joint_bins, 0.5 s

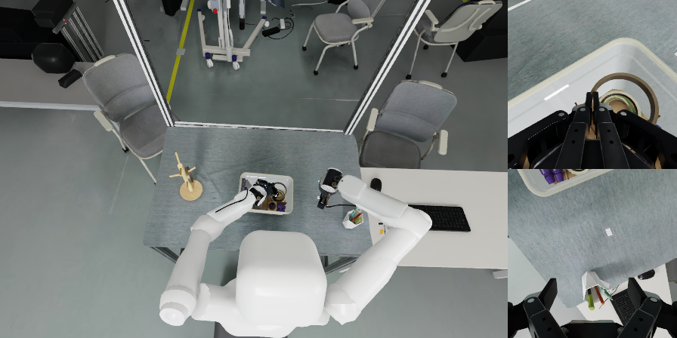R joints -100 -48 107 -102 9 -10 77, 412 -295 283, 14 -18 -97, 88 -42 20, 88. L joints -55 -5 -74 -51 -33 10 -32, 533 -87 115, 57 -44 -69, -64 -77 -4, 5. Camera -19 35 1291, 48 -2 -88, 0 -100 2

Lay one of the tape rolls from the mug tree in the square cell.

128 128 128 128 128 128 128 255 128 118 127 150 128 118 138 0
